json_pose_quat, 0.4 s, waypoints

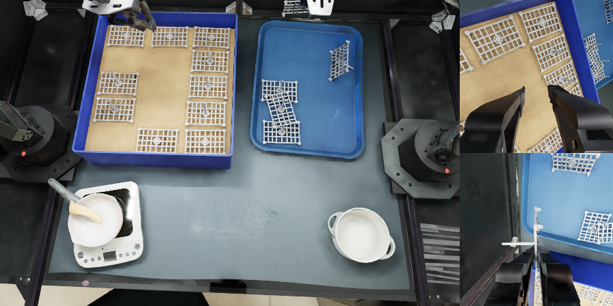R 289 -145 210, 29 15 -94, -95 -4 -30, 2. L 212 198 210, 11 -52 -85, -36 -82 45, 23. Camera -277 -1 813, 32 1 -95, 4 -100 0
{"right": {"position": [0.289, -0.145, 0.210], "rotation": [0.157, -0.718, 0.675, -0.057], "gripper": 0.002}, "left": {"position": [0.212, 0.198, 0.210], "rotation": [0.254, 0.948, -0.162, 0.104], "gripper": 0.023}}

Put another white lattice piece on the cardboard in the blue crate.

{"right": {"position": [0.264, -0.028, 0.201], "rotation": [0.297, -0.797, 0.457, -0.259], "gripper": 0.000}, "left": {"position": [0.262, 0.154, 0.242], "rotation": [0.272, 0.957, 0.011, 0.099], "gripper": 0.025}}
